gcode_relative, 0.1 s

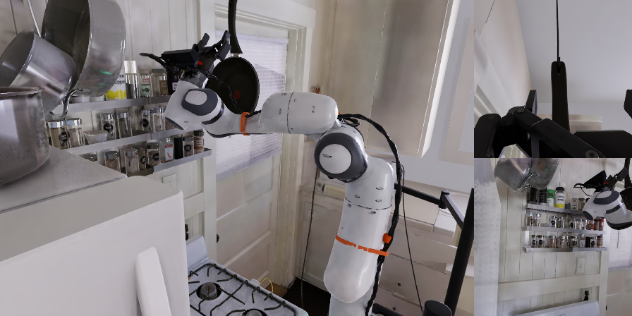R 528 -37 960, 0 -60 80, -100 1 1, 89. Camera -179 746 837, 60 -75 -28, -78 -62 0

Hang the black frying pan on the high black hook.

G4 P0
